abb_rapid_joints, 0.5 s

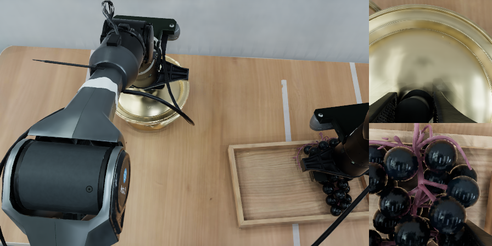R joints -14 94 -48 1 46 -26, 266 -216 37, 6 2 -100, 20 -98 0, 72. L joints -3 103 -71 1 44 -2, 406 152 91, 32 0 -95, -1 -100 0, 29. Camera -1 47 707, 46 4 -89, 8 -100 0
T_ROB_R: MoveAbsJ [-14.5,94.3,-47.9,0.9,45.9,-25.6], vmax, fine, tool0;
T_ROB_R: g_MoveTo 72.5;
T_ROB_L: MoveAbsJ [-3.1,102.7,-70.6,1.4,44.3,-1.7], vmax, fine, tool0;
T_ROB_L: g_MoveTo 28.9;

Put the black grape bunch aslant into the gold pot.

T_ROB_R: g_MoveTo 57.7;
T_ROB_L: MoveAbsJ [-3.1,102.7,-70.6,1.5,44.4,-1.7], vmax, fine, tool0;
T_ROB_L: g_MoveTo 18.5;
